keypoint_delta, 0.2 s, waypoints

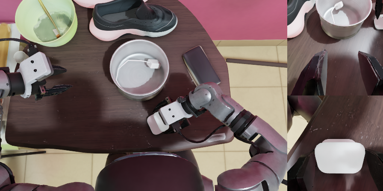R 52 700 58, -65 68 -35, -46 1 89, 64. L -194 549 151, 68 67 29, 40 -2 -92, 39. Camera 743, 0 98 19, 100 0 0

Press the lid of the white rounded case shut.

R479488489527532525538532506 L500500500498500504502500496
